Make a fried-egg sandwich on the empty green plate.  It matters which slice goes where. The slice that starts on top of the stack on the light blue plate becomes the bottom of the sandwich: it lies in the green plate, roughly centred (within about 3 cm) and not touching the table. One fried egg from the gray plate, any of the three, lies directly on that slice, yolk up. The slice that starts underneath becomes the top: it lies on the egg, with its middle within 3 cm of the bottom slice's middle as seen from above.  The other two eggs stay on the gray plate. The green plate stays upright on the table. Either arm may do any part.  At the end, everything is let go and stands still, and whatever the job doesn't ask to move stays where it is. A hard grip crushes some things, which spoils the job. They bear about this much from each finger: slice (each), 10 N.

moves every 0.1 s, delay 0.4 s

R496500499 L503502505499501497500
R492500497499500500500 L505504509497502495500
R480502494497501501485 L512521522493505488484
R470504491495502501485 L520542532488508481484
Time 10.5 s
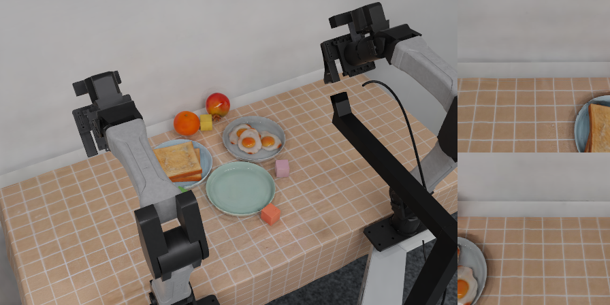C546 R569709514466568565589501545073 L434707449468567567590499544072

R456514487492503501473 L529568539483511474471
R449524483489505501485 L534583539480512471485
R441534480487507501467 L536584538481512470464
R436538479486509501488 L536579539483512470486
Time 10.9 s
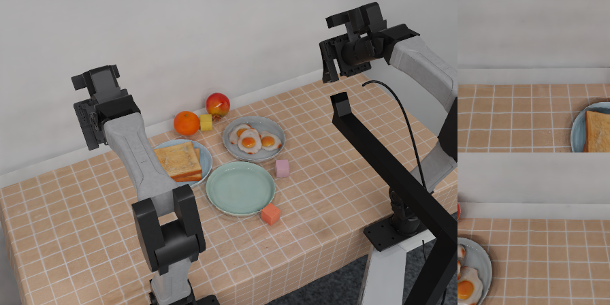C546 R565708513465567565588501547058 L434706454471568567591497542056

R432539480487510502479 L531562533488510474483
R431539481488510503500 L527549527491508479500
R430538482488511503490 L520527514495505486491
R428537482489511504500 L514512507497503491500
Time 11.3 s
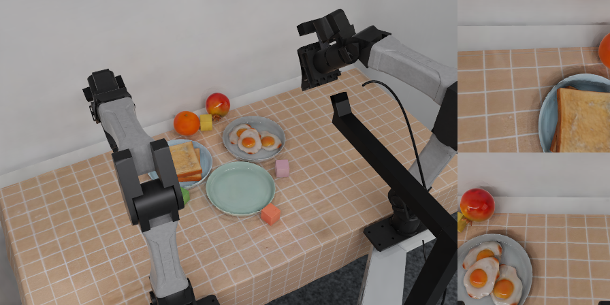C546 R546713507462572558587506548018 L441731468498584554592480534013

R426536482489510504500 L510504501498502494500
R427538480489509504500 L508503499498501495500
R431539480489509504500 L507507497497500496500
R436540480489508503500 L507508496496500496500
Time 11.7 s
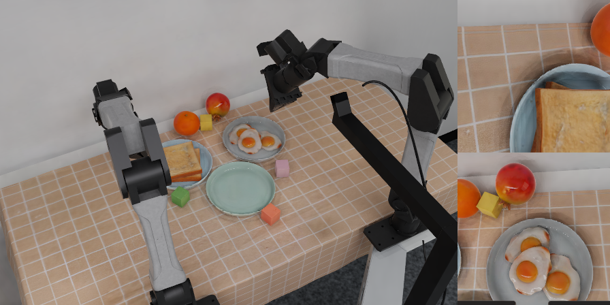C546 R523725499464579550589513544000 L447746476517587546590467530000

R448536483490508501500 L506509495496500496500
R457532485491507500500 L506508495496500497500
R473527487492505499500 L505508496496500498500
R484523489493504497500 L503505497497500499500
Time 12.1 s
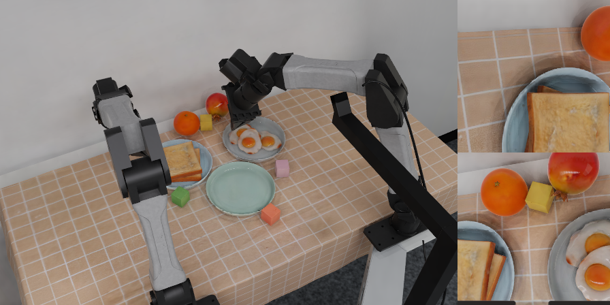C546 R498736492462582543590521538000 L447745477519586547589465528000

R496520490494503496500 L502503498
R500517492495502496500
R504517492496501495500
R504517492496501495500
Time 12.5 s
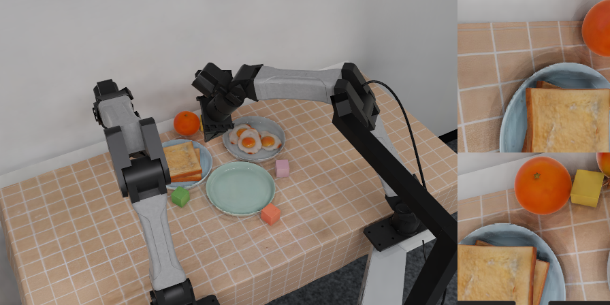C546 R483742489461583540590527533000 L449747476521587545588463529000

R504516492496500495500
R504516492497500496500
R503515493497500496500
R503512495498500497500
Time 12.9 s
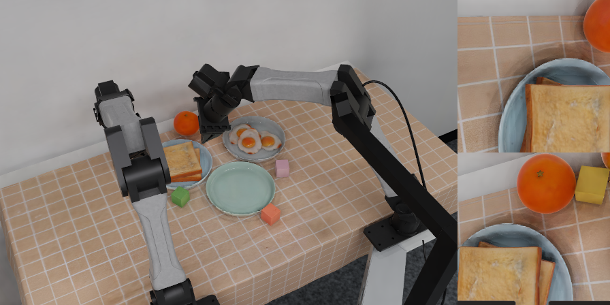C546 R481742489461583540591528531000 L449747476522587544588463530000

R503509497498500497500
R503505499
R502501500
R500498501
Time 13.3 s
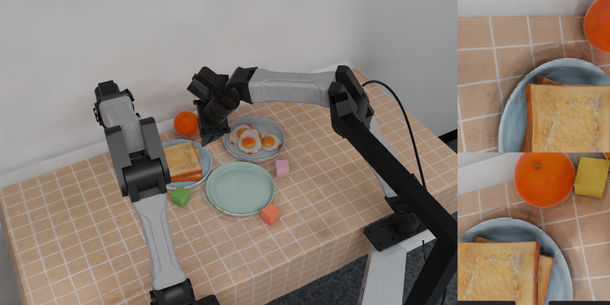C546 R482745488463584539592527530000 L449747476522587544588463530000

R499498502
R499498501
R499498501
R499498501
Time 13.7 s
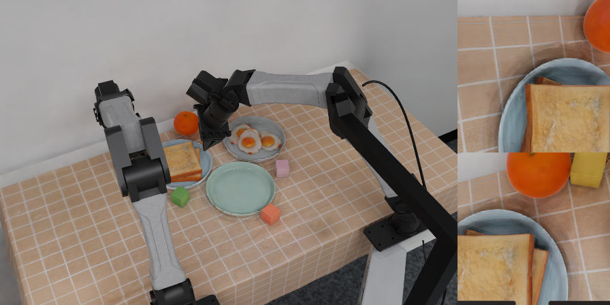C546 R482747487465586537592525530000 L449747476522587544588463530000

R499498501
R499498501
R499498501
R499498501
R499498501
R499498501
R499498501
R499498501
R500498501
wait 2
R498501505 L499501505
R496503510 L498503509
R493510516 L496510515
R493519522 L494517520
R498531520 L495527516
R500535515 L496531511
R499533507 L499529506
R498531501 L501528504
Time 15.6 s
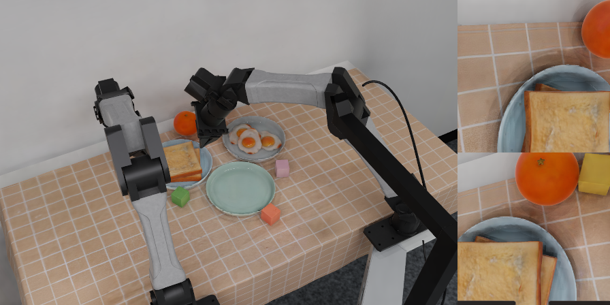C546 R480746489463585538592527529000 L449748479521587545589464529000

R497528500 L504525501
R496525499 L506523500
R498519499 L505517500
R500515499 L503513499
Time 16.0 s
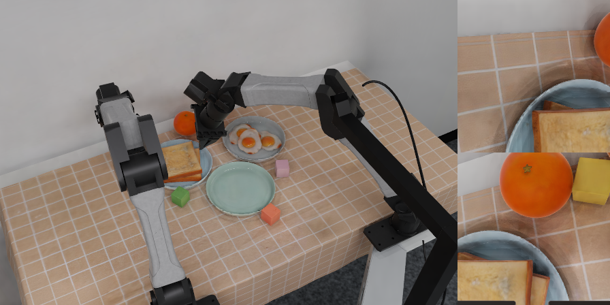C546 R479752493464585538592526528000 L447754482521587545589464529000

R501511499 L501512498
R501510499 L500512497497499498500
R502510499 L501512496497499498500
R502510498 L501512496497499498500
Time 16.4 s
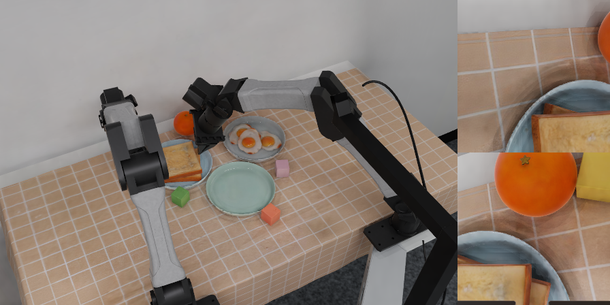C546 R478757494464585538592526528000 L449757483521586546589464528000

R503510498 L501510496497499498500
R503508498 L500507496
R502504498 L500503498
hold
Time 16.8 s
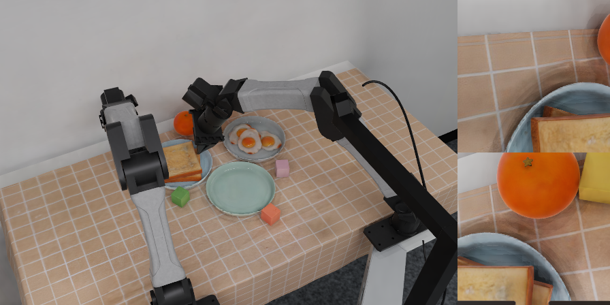C546 R478758494463585538592527529000 L449758484521586546589464528000

R499498500
R499498500
R499498500
R499498500
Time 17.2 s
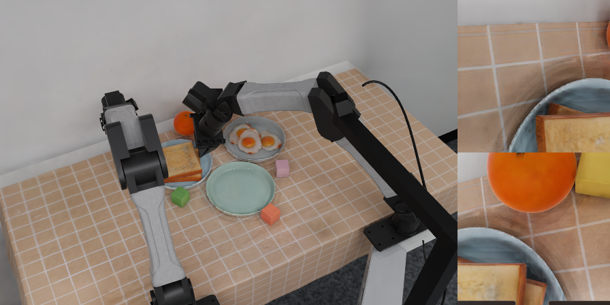C546 R479760493465586537592525529000 L449760483521587544588464529000

R499498500
R499498500
R499498500
R499498500
R499498500
R499498500
R499498500
R499498500
R499498500
hold
R499498500
R499498499 L503500500
R498497497 L506500501
R497497496 L509499502
R497498495 L513500502
R495499495 L512500503
R493501496 L510499503
R490501496 L508497504
R488501495 L507497505
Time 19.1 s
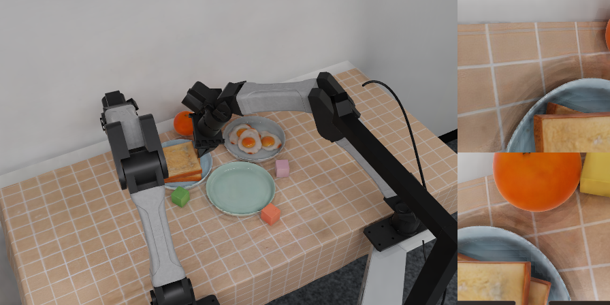C546 R478760493464586537592525530000 L450760483522587544588463530000

R490501494 L508497505
R491501494 L509497505
R492496493499501503500 L510491505
R491490493499501503500 L510486505
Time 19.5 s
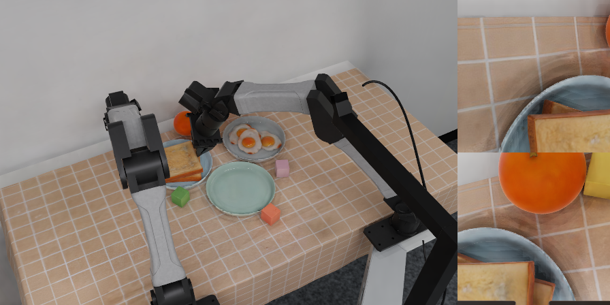C546 R477759493466586538592523530000 L451761483521588543588464531000

R489479493499501503500 L512475505502502500500
R487469493499500504500 L514464506503502500500
R487464492499501504500 L516454508504502500500
R489463489499500503500 L520447509505502499500
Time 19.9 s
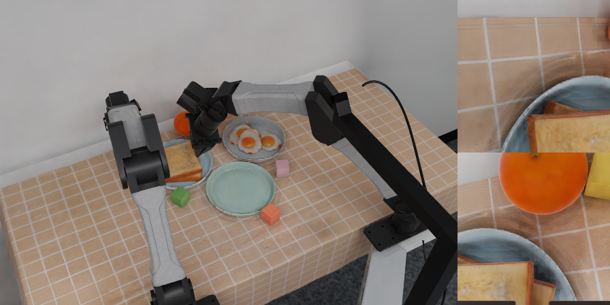C546 R477759493467586538593522530000 L451761483520588542588464532000

R499474483498500502500 L529449503505502498500
R509487477497500501500 L538454498506503498500
R526500467495499500500 L553463490506503497500
R532494462497499504500 L564471484506503497500
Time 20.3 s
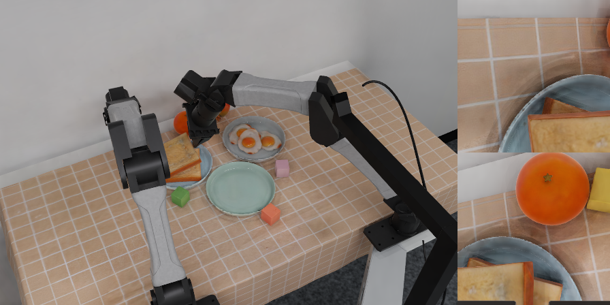C546 R475749494466585540593523530000 L451758482519590540588467533000

R534482463499500510500 L570479479506502497500
R530470467502500516500 L568483480506500498500
R527468471503501519500 L566484483508499499500
R527471472503501519500 L565484486509498499500
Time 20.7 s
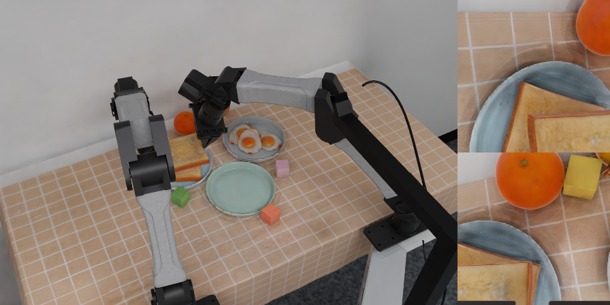C546 R485751489475589537595514529000 L459750479519590540589467532000

R522482475503501518500 L559490489510497498500
R517492477502501516500 L555495493510497497500
R505502483502502516500 L542502500510497497500
R497508489501502515500 L533506507510497497500
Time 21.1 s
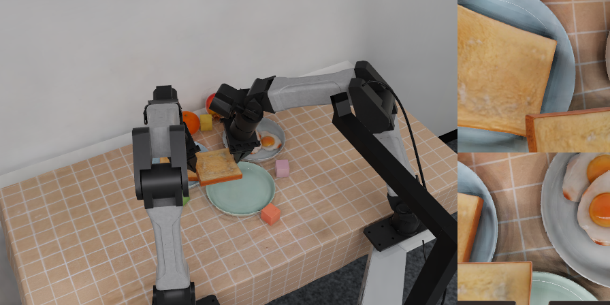C546 R506750477477591536595512530000 L480749467520591536590468530000

R486505495502502515500 L522502514511497496500
R479499499502502515500 L515497518512498496500
R476491501502502515500 L512491520512499496500
R477488500501502514500 L512488520512500495500
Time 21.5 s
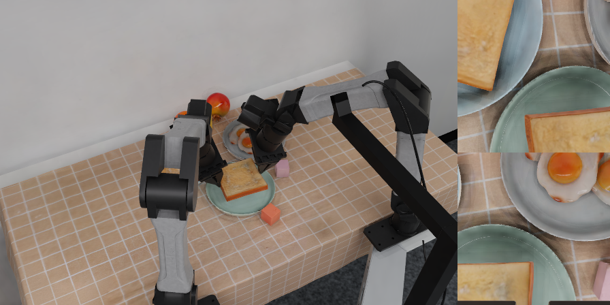C546 R520752469476590536594513531000 L494754458518592535590471531000

R478487499501502514500 L513486519511501495500
R479488498500501513500 L513486518510501495500
R479488498500501513500 L513485517510501495500
R479487498500501513500 L514485517510501494500
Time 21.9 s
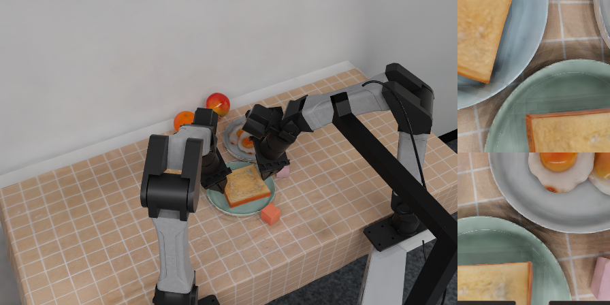C546 R521756469475589537594514531000 L495758458516592536590471533000

R480487498500501513500 L514485517510501494500
R479487498500500512500 L513486516509502495500
R479487498500500511500 L513486515509502495500
R479488498500500511500 L513486514508502495500
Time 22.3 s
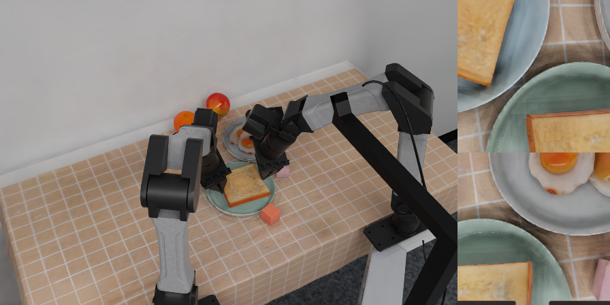C546 R521757469474589538594515530000 L495758458515592537590471533000

R479488498500500511500 L513486514508502495500
R478490501500500511500 L511488516508502495500
R478492503500499511500 L509490517508502495500
R479498506500499511500 L507495519508502495500
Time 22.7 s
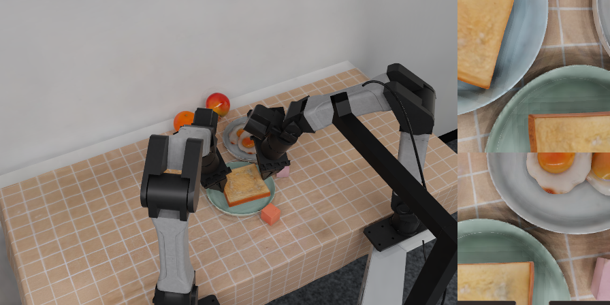C546 R521756469474589538594516529000 L495758459515591538590471533000

R479504508500499511500 L504500520508502495500
R481508508500499511500 L503505519508502495500
R484511506499499509500 L504509515507503495500
R486510503499498508500 L505508510505504495500
R488508502499498506500 L506505509505504495500
R492504503499498506500 L503501507504504496500
R497502505499497505500 L499500505504504496500
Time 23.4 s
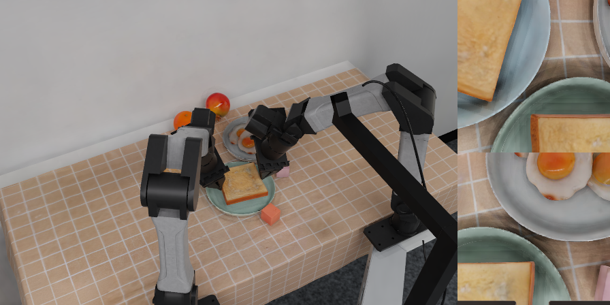C546 R520758471471587540594519528000 L494759461515590541589470534000

R502500506499497505500 L495499503503504496500
R507498507499498504500 L491500501503503497500
R508496506500498503500 L490500500502503499500
R509495507 L490500498502502500500
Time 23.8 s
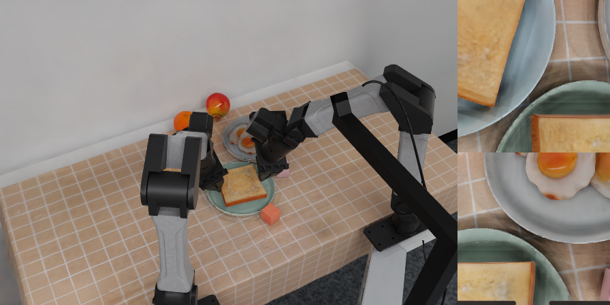C546 R519760471469586540594521528000 L493761462516589542589468533000

R509497507 L491500498
R509500506 L492500498
R510502506501499497500 L492499498501501503500
R510502506501500497500 L492498499501501503500
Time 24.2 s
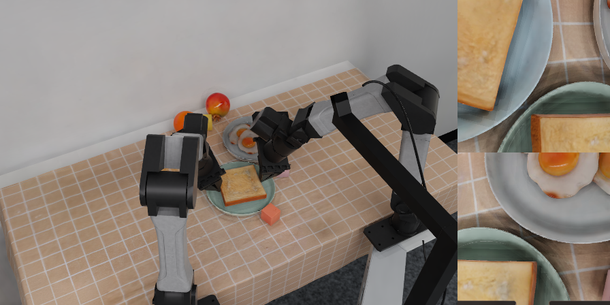C546 R519760471464585538592527529000 L493761462522588543588463531000

R510502506501500497500 L492498499501501503500
R511502506501500497500 L492498499501501503500
R510502506501500497500 L493498499
R509502504501500497500 L495499499
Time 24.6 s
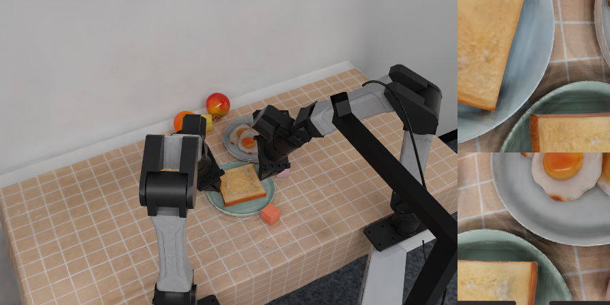C546 R519760471462585537591528529000 L493761462522587543587462531000

R506502501 L497501498
R505502500 L498503498
R505503500 L498503498
R504502500 L498502498
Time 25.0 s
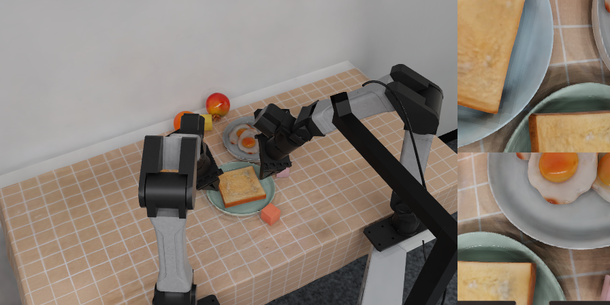C546 R520760473462585537591528530000 L492760462522587545588463529000

R504502500 L498502498
R503501500 L499502498
R502501501 L499502498
L500502498
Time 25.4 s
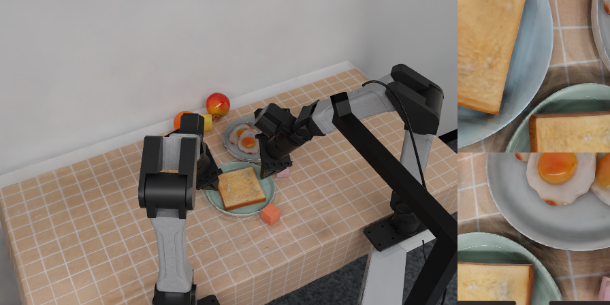C546 R521760473462585537591527530000 L491760462522587545589463528000

L500501498
hold
hold
hold
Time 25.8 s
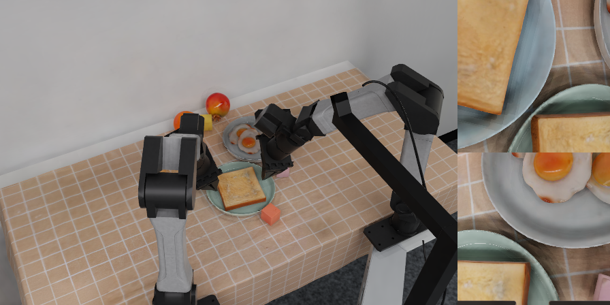C546 R521760473464585537592526530000 L491761462521587545589464529000

hold
R501494500 L499495500
R502489501 L498490499
R505478502 L495478499
